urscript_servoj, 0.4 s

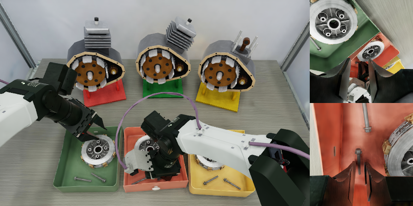R joints 45 113 77 -48 -18 -59, 240 -31 20, -16 28 -95, 96 26 -8, 13. L joints -14 91 74 -52 7 -67, 327 174 141, 30 -21 -93, 75 -56 37, 31. Camera 4 0 709, 60 1 -80, 2 -100 0
servoj([0.7806, 1.9806, 1.3470, -0.8381, -0.3114, -1.0215]) # right
rq_move(218) # right
servoj([-0.2406, 1.5880, 1.2918, -0.9159, 0.1265, -1.1773]) # left
rq_move(170) # left

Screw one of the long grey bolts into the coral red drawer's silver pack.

servoj([0.7813, 1.9780, 1.3767, -0.8922, -0.3004, -1.0195]) # right
rq_move(255) # right
rq_move(171) # left
